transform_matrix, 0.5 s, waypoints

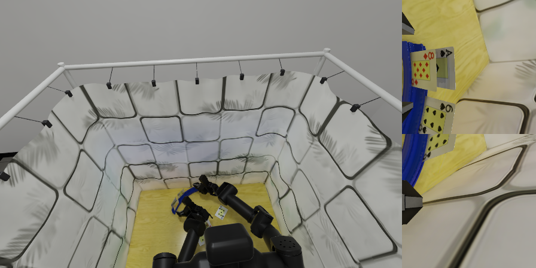R 579 102 85, 50 71 -50, 82 -58 0, 0. L 431 213 84, 48 69 -54, 82 -57 0, 81. Camera -64 75 1297, 70 -4 -72, -9 -100 -3
right matrix: 0.289 0.815 0.502 0.579 0.405 -0.579 0.707 0.102 0.867 -0.001 -0.498 0.085; gripper: 0.000
left matrix: 0.308 0.823 0.477 0.431 0.443 -0.568 0.694 0.213 0.842 -0.003 -0.539 0.084; gripper: 0.081

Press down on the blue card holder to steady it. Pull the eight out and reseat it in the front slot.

right matrix: 0.286 0.818 0.498 0.582 0.408 -0.575 0.709 0.106 0.867 0.001 -0.499 0.065
left matrix: 0.293 0.845 0.448 0.447 0.458 -0.535 0.709 0.231 0.839 -0.003 -0.544 0.069
